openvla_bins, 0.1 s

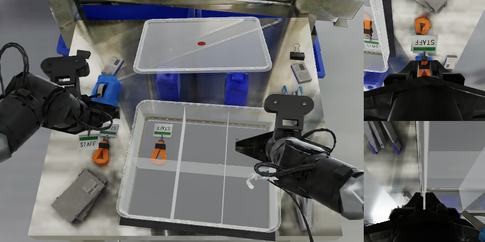R 184 42 698, 11 -9 99, -99 -7 10, 3. L -184 1 703, 3 14 99, -100 8 2, 20. Camera 705, -5 -49 -87

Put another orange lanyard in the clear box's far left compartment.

128 128 128 128 128 128 0 149 128 127 128 131 134 29
